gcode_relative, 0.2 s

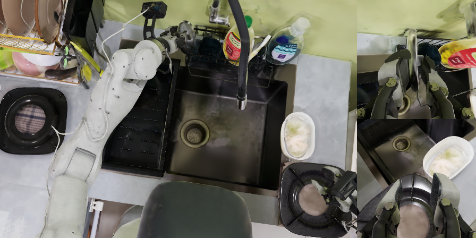R 289 -371 150, 53 69 -49, 79 -61 -1, 40. L 655 75 171, 70 -40 -59, -9 -87 49, 13. Camera 161 14 1166, 23 3 -97, 14 -99 0

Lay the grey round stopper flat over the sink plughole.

T1 G91 G1 X0.0 Y0.0 Z0.0 A0.0 B0.0 C0.0 S39.7
T2 G91 G1 X-25.2 Y6.1 Z25.4 A2.9 B0.1 C-1.5 S0.0
